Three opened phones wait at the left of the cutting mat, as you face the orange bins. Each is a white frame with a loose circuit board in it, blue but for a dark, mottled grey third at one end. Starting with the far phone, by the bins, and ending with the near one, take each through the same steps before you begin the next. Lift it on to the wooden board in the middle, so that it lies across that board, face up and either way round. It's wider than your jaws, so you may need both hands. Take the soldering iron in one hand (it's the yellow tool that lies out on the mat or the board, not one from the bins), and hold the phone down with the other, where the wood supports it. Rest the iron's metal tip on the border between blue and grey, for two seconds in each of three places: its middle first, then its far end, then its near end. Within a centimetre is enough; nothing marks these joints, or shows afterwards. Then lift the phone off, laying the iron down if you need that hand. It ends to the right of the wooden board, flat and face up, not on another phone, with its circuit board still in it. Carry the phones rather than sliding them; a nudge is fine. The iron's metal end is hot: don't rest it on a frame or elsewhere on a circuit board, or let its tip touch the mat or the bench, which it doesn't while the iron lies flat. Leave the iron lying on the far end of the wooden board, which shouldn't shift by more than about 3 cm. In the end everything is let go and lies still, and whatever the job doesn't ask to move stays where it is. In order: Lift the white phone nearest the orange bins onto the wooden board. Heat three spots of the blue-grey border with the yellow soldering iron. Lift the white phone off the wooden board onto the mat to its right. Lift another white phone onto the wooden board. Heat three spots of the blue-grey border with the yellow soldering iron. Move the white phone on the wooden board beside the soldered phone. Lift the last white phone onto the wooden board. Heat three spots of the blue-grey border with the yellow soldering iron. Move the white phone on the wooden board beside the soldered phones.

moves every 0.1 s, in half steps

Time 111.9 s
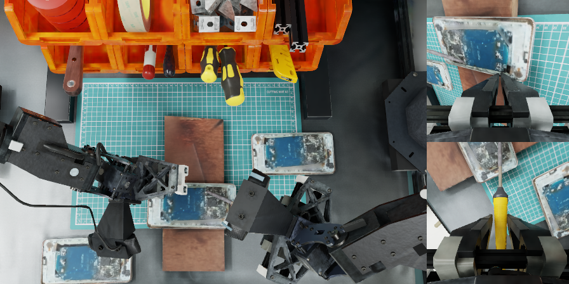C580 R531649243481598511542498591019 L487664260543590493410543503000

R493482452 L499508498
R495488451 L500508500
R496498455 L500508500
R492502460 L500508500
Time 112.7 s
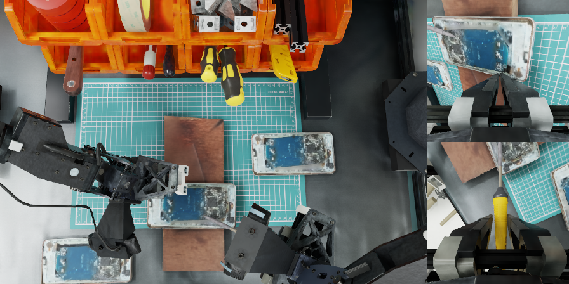C580 R530647232480597511542499591019 L487664260543590493410543503000

R496512493 L500508500
R496512493 L500508500
R497512495 L500506500
R497512495 L500508500
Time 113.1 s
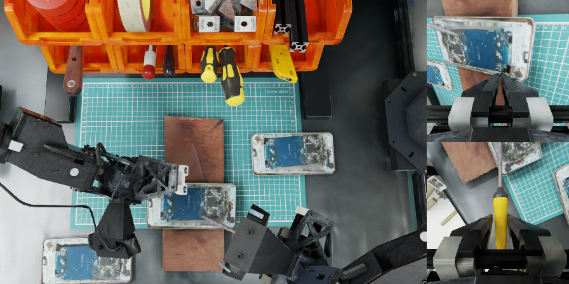C580 R530648232480597510542499591019 L487664260543590493410543503000

R497512495 L500508500
R501512496 L500508500
R501512498 L500508500
R502510499 L500506500
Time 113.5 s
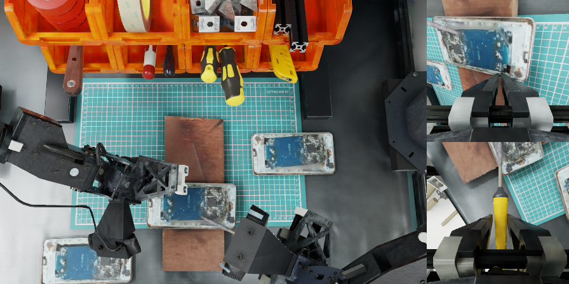C580 R529648231480597510542499591019 L487664260543590493410543503000

R502510499 L500506500
R501510498 L500508500
R501510498 L500508500
R500508500 L500508500
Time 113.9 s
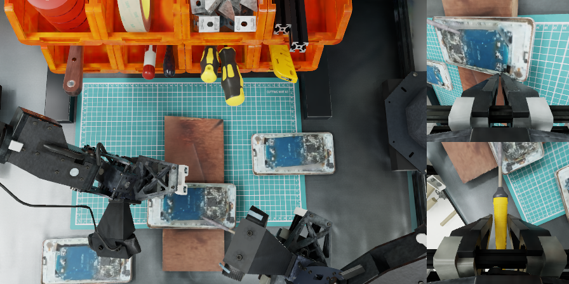C580 R530649231480597510542499591019 L487664260543590493410543503000

R500506500 L500508500
L500508500
R502504499 L500508500
L500508500
L500508500
L500508500
R502502501 L500506500
L500508500
L500508500
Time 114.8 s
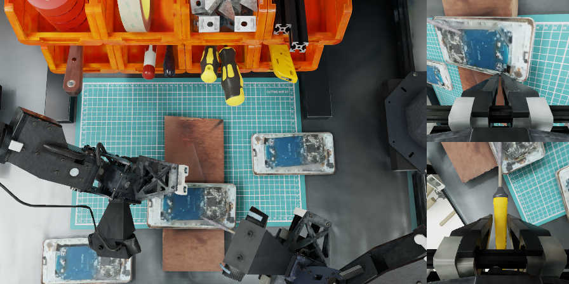C580 R530650231480597511542498591019 L487664260543590493410543503000

R502502501 L500508500
L500508500
L500506500
R502502499 L500508500
L500508500
L500508500
L500508500
L500508500
L501504498
L500506500
L500508500
L500508500
L500508500
L500508500
L500506500
R499492502 L500508500
R500482500 L500508500
R495472509501502502490 L487488496502502501514
R487462515502502507490 L474470495501500502507
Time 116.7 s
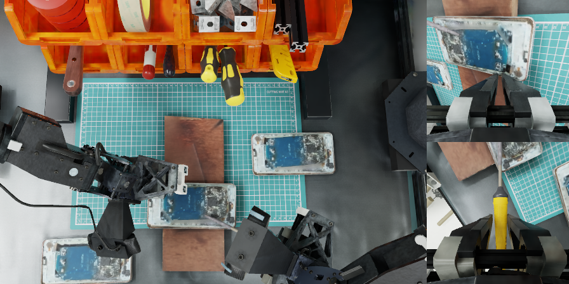C580 R531650232482598512542496591019 L486664260542590494409542502006

R463468535503504513490 L468470489502500501513
R444476553503506519490 L470480481501502498509
R432486566506508522490 L472488475501504498507
R452490551504506516490 L482492483
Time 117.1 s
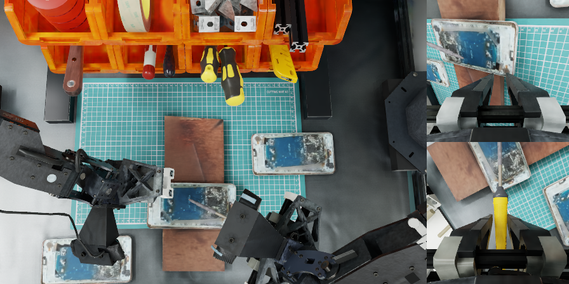C580 R524649239474595516544497590019 L481661258542591494409542502016

R455494550504504516490 L484492483499502498512
R448500558506506516490 L480492484500502500512
R441502569509508519490 L478490481499502498506
R437510576509508519490 L480492482501502498507
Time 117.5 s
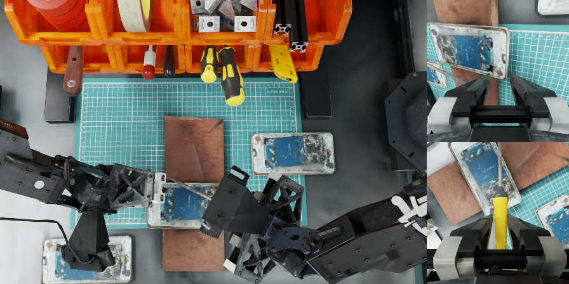C580 R515649248465592520547499588019 L478661256542591494409542502029

R442518575510508517490 L483492485501502498506
R447518570510506515490 L487492486
R447520570510506515490 L489494489
R447524570510506515490 L493494490
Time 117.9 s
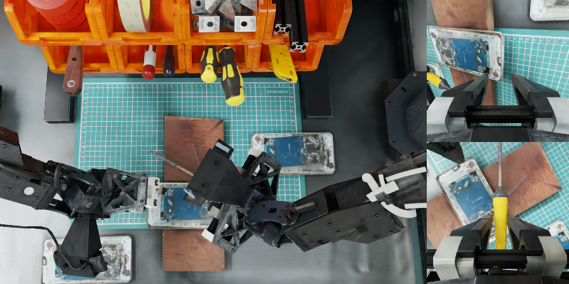C580 R507653258457587526550499587019 L476661255542591494409542502033

R453522566509506513490 L494496492
R455520566509506513490 L492496492500504500506
R456518562509504513490 L494494492498504499506
R461518560509504511490 L494494492
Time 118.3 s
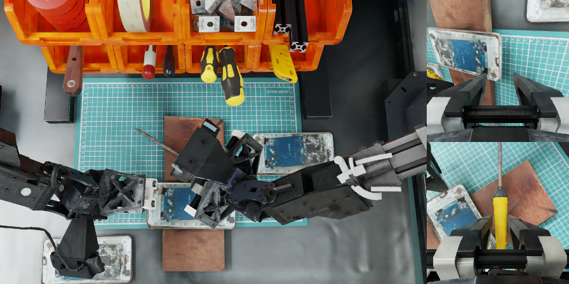C580 R499657268452582530552499585019 L475660254542591494409542502038

R471512546506504508490 L496496493
R477514537505502505490 L496496491
R481516530505502504490 L496494491
R484516529 L498494493
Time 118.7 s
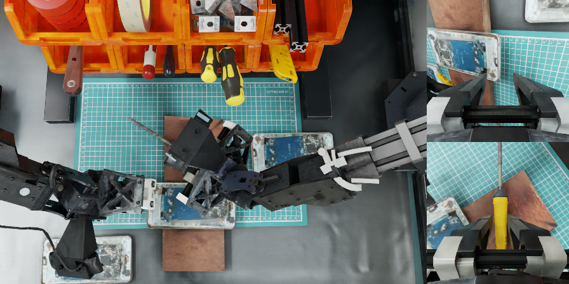C580 R496661272450580533553499585019 L475660254541591494409542502038

R486512527 L498494493
R487504523503502505490 L498496493
R490504520 L497496495
R495510519 L500496494
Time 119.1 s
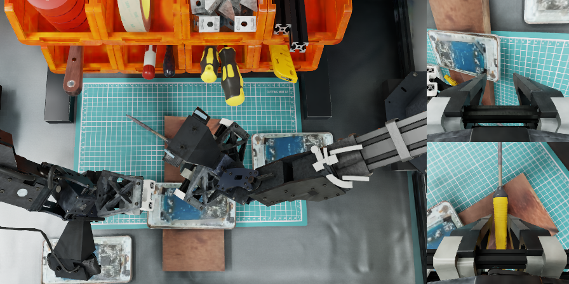C580 R494663274448579533553499585019 L474660254542591493409542503038

R497514518
R497512520
R495506517
R498502516
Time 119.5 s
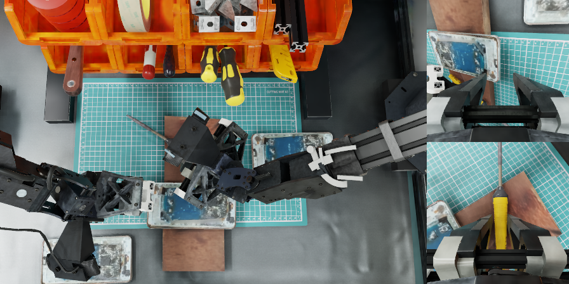C580 R494665275448579533553499585019 L474660253542591493409542503038

R496496513
R498498516
R498496514
R498496516
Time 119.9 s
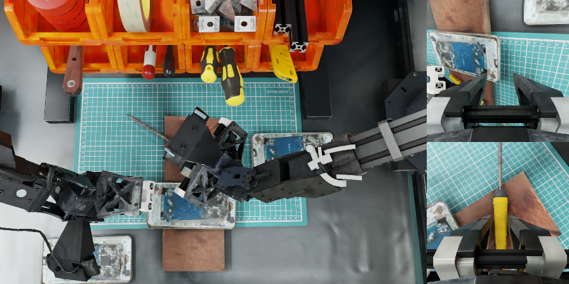C580 R494665275448579534553499585019 L474660253542591493409542503038

R499498512
R500498506
R498496501
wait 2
R500498500500500500521
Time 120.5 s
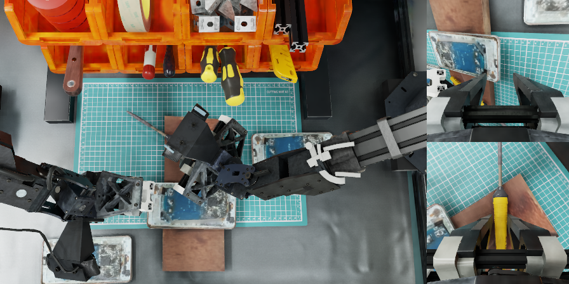C580 R494665276448579534554499584021 L474660253542591493409542503038

R500498500500500500521
R498498501500500500516
R500498500
hold
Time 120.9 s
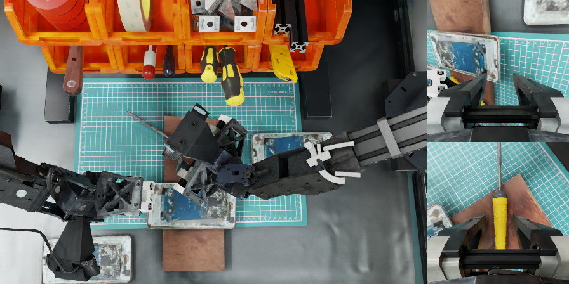C580 R494665276449579534554499584038 L474660253542591493409542503038

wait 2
R504472487498500499500
R508448477
R512444464488514499500
R519456453478524496500 L501500498502500501500
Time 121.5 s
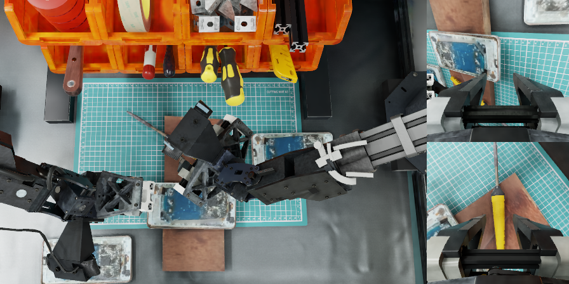C580 R497660275453581535559500581038 L475660253542591493409542503038

R525476449472528494500 L502500499
R526482453471530494500 L501502496
R524486453468530497500 L503504497
R523488455467532499500 L502506499502498501500
